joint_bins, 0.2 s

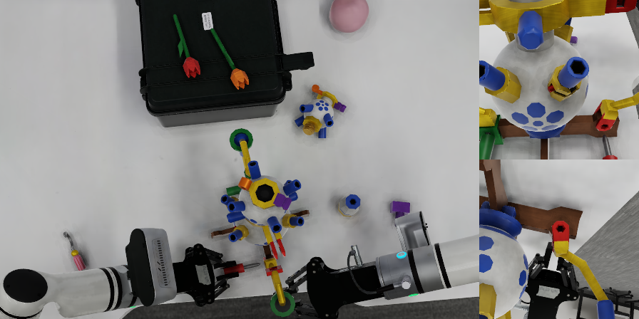R joints 19 111 -110 -30 110 83 28, 193 -38 121, -14 92 -36, -94 -24 -25, 14. L joints -17 -110 126 44 -113 -46 -239, 244 42 31, 14 -77 -62, -98 -18 0, 13. Camera 160 27 977, 27 -1 -96, -5 -100 0

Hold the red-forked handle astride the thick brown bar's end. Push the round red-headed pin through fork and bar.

128 129 129 129 128 127 128 0 127 126 129 129 129 131 125 0
